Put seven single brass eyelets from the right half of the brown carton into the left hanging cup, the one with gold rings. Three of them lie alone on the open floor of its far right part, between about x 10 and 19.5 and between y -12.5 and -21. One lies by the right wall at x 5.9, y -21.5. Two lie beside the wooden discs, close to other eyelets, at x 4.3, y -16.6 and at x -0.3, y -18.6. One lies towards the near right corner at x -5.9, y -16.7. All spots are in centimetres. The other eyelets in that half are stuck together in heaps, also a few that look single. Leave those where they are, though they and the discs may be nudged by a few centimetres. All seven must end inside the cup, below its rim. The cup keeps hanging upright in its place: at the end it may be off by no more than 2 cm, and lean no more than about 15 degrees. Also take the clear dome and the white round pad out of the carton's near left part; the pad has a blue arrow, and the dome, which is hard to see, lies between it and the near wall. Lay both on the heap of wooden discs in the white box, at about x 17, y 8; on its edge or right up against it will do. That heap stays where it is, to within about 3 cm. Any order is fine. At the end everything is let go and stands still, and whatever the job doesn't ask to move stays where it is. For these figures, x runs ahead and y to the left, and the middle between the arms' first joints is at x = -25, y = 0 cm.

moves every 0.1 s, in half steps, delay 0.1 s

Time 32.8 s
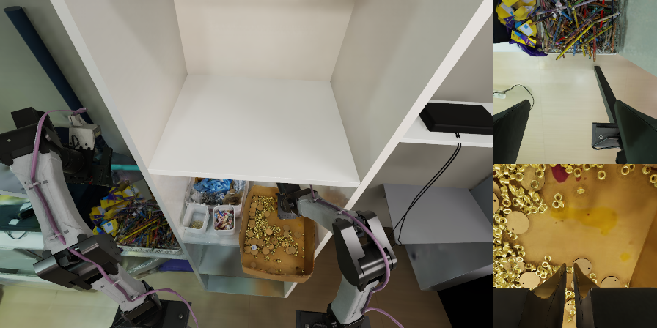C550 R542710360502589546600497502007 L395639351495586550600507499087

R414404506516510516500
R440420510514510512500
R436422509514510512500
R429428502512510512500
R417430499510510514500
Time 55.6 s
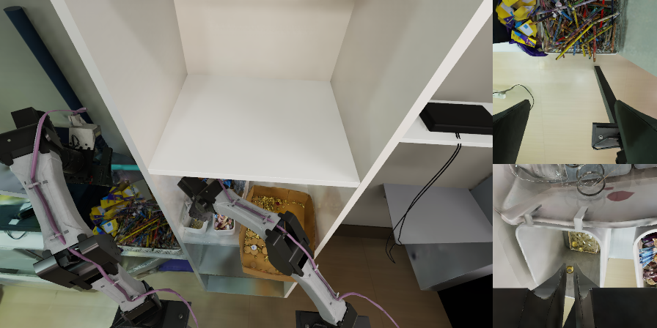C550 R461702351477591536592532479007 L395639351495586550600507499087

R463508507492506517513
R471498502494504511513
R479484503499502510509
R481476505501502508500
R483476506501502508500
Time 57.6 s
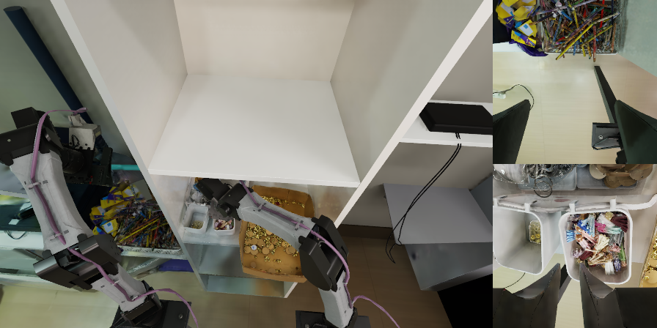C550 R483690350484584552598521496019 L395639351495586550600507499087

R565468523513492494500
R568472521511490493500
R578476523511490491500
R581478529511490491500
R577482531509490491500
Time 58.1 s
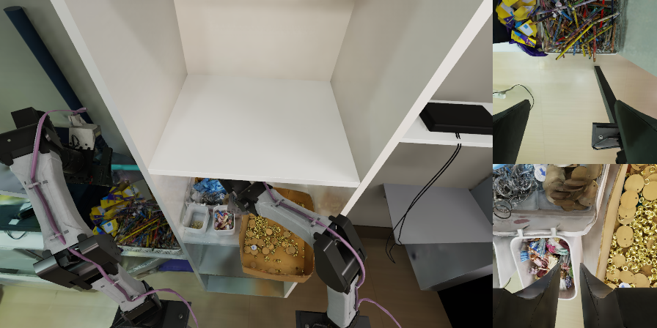C550 R498691356489583555599515498019 L395639351495586550600507499087

R575488529507488491500
R569498530505488493500
R563508529503488492500
R559514528503488492500
R542508520503490494500
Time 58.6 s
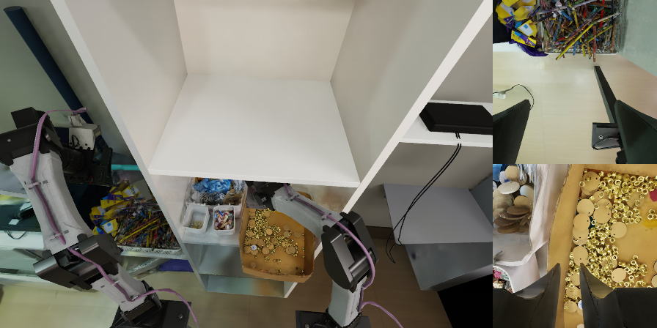C550 R514695364493583556600508500019 L395639351495586550600507499087

R544518518499490492500
R545526522499490492500
R555540526497490490500
R546542518495490491500
R546544516493490491500
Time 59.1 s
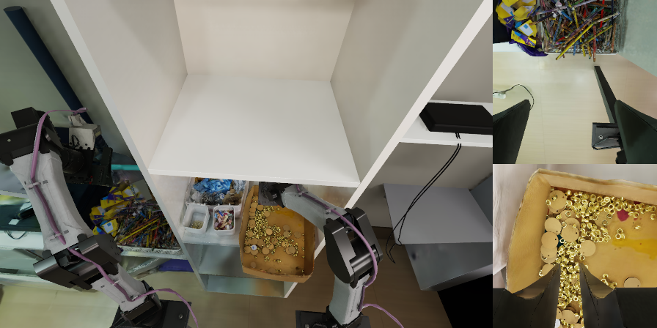C550 R526700370496582557600504502019 L395639351495586550600507499087

R550542521495488491500
R561544527497490492500
R544534514497490494500
R539532509497490494500
R533530513499488496500
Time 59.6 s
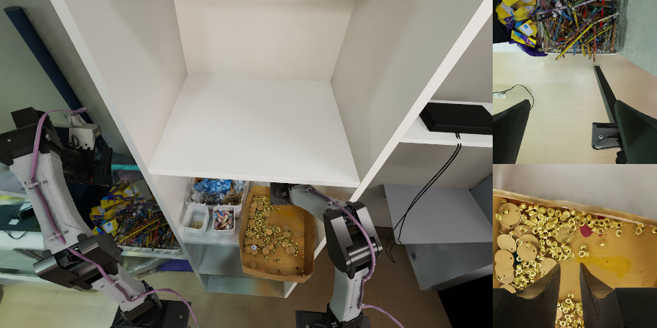C550 R538708375500583555600499503019 L395639351495586550600507499087

R535532513499490496500
R535532509497492495500
R522524505497492495500
R512522504498492498500
R506522501498492498500
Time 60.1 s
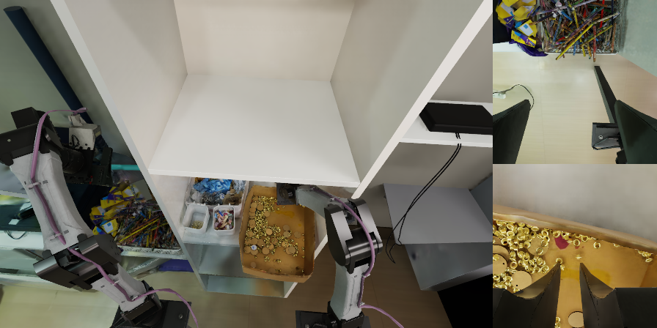C550 R545713379500583556600496505019 L395639351495586550600507499087

R506524499496494499500
R506522497496494499500
R504520499
R502520498
R500520498
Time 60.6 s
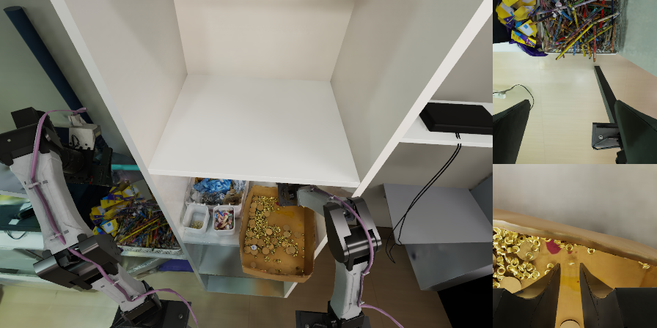C550 R547716379500583556600495507019 L395639351495586550600507499087

R499516496
R499510496
R496506497
R496506499
R496506497
R496504497
R496504497
R496504497
R496504499
R496504499
R496504497
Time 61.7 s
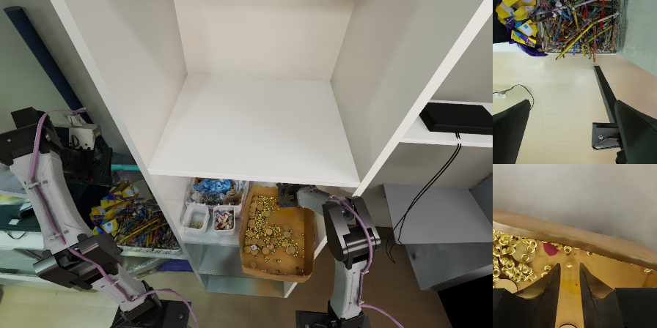C550 R547718379500583555600495507019 L395639351495586550600507499087

R498502500
hold
R496502499
hold
R496502499
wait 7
R498508500
R496516499498498500500
R499524496496498499500
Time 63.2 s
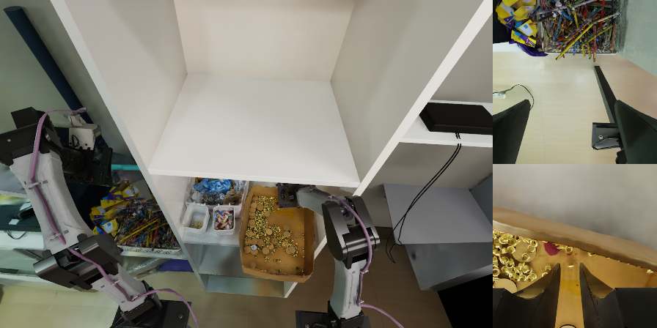C550 R547719379499584554600496509019 L395639351495586550600507499087

R499524492494498499500
R499520492494498499500
R499520492494498499500
R499526490492498499500
R502528488492500499500
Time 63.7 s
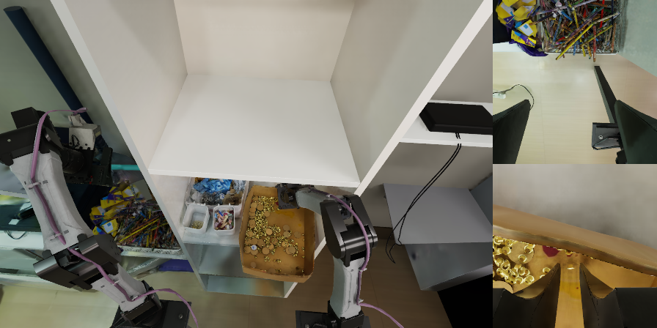C550 R547721378499585553599495510019 L395639351495586550600507499087

R499522490492500499500
R499518492494500499500
R499518492494500499487
R501518492494500499487
R499518492494500499493
R497518492494500501500
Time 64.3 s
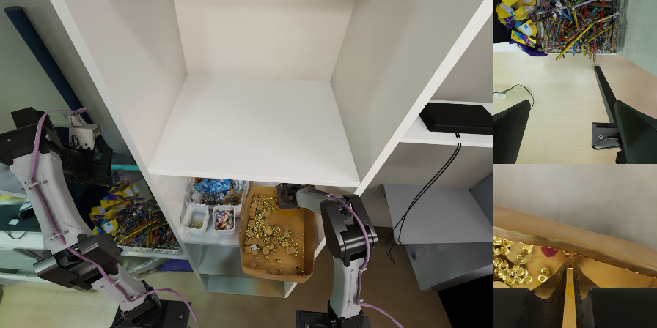C550 R547721378499585553599495510007 L395639351495586550600507499087

R497518492494500501500
R499520490494500501500
R497520490494500501500
R497520490494500501500
R497520490494500501500
R497520490494500501500
R497520490494500501500
R497520490494500501500
R497520490494500501500
R497518490494500501500
R496484501504500503500
R494450511514500504500
R486420510513500506500
R477390509515498506500
R443370502517500510500
R407358503520502515500
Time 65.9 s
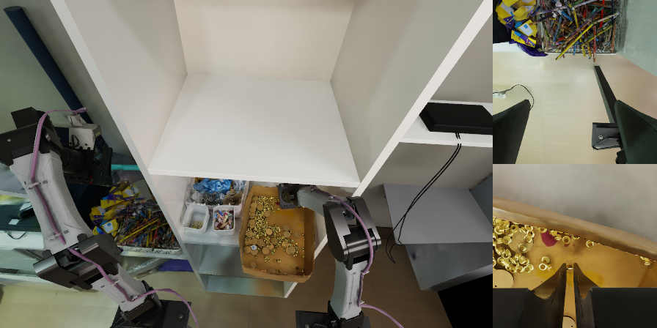C550 R547717376499586552599495510007 L395639351495586550600507499087

R418384509520504515500
R431402503518508515500
R440414494512512514500
R437410487512514514500
R442410498516512512500
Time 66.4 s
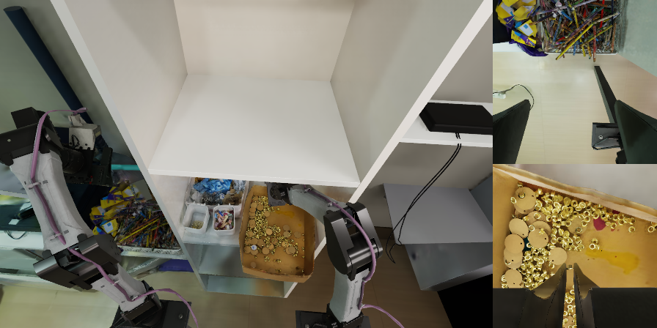C550 R532706372493585552599500513007 L395639351495586550600507499087

R442406496516514514500
R443408492516516514500
R430406482516514516500
R445412492516512514500
R447412491516514514500
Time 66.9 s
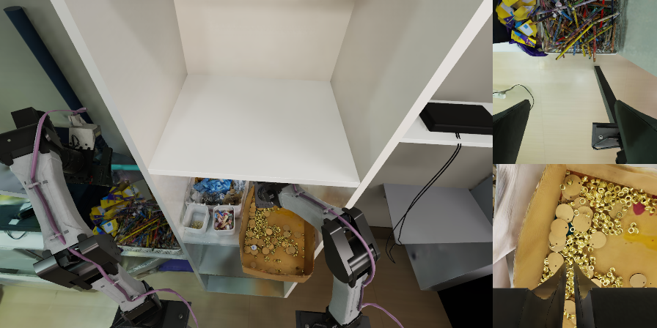C550 R519700366490585552599505512007 L395639351495586550600507499087

R443414488514514514500
R430410478514514516500
R443414488516514516500
R443426488514514516500
R439434486510516514500
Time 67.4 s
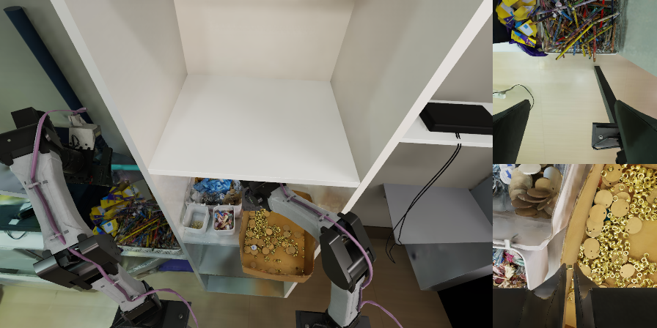C550 R508694360487584552599509510007 L395639351495586550600507499087

R422438479508514515500
R441450492508514513500
R445474492505516511500
R441490488501516506500
R424490481501516506500
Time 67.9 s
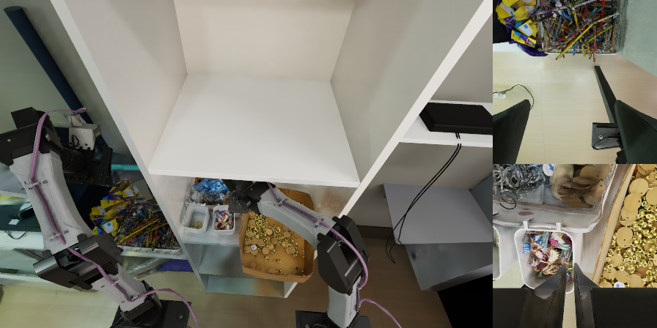C550 R495689355484583553599515507007 L395639351495586550600507499087

R437484487503512508500
R439476492505514511500
R434472493504516513500
R419470489504518513500
R437474489505514511500
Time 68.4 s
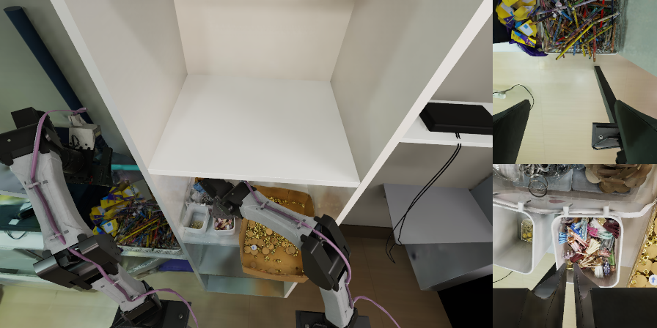C550 R482690349482585550598519503007 L395639351495586550600507499087

R437476489502516512500
R433474491502518514500
R417474488502518516500
R437478489502516512500
R450496509490520517500
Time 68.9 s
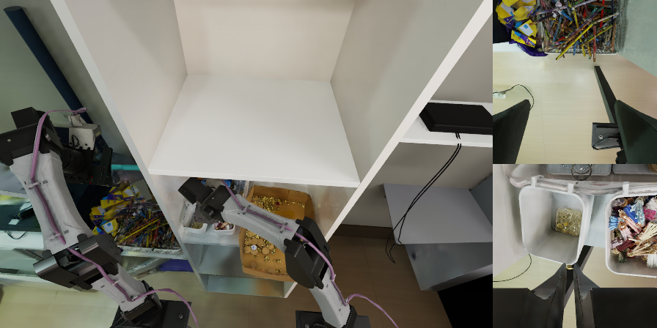C550 R466690343479585548597525499007 L395639351495586550600507499087

R459510533479524519500
R457532545472524524500
R465550550470524526500
R475532533477518521500
R471524522483514520500
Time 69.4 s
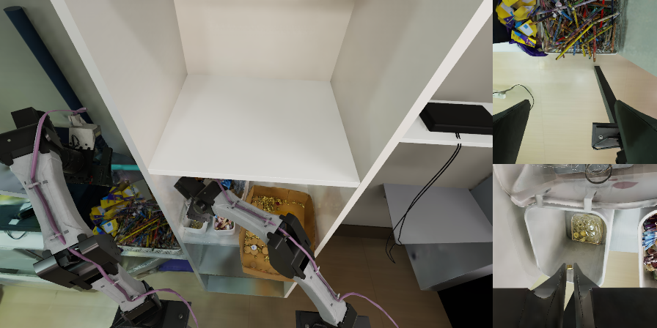C550 R461699349478590538594530484007 L395639351495586550600507499087

R463518519489514521500
R468506516494510517508
R478498511496508512508
R486484512501508510506
R488474516503508508500
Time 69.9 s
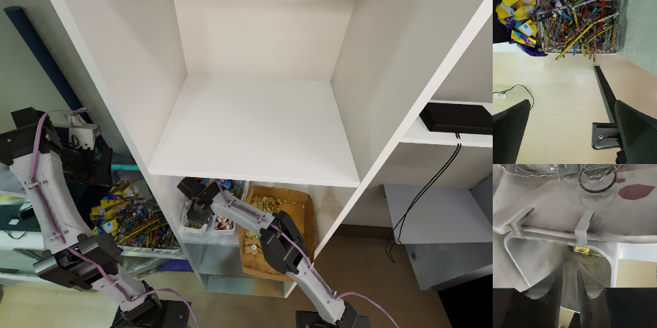C550 R457706349474592531591534477014 L395639351495586550600507499087

R490476515503506508500
R490476515503506506500
R504448501510502501500
R514412488516496498500
R526384473529492494500
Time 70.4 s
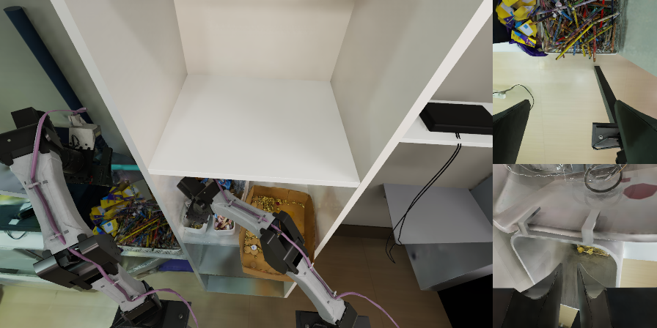C550 R457706349474592530591534477014 L395639351495586550600507499087

R531352466541488494500
R544356462548484490500
R561384466549484485500
R557428486536492485500
R568458501524492485500
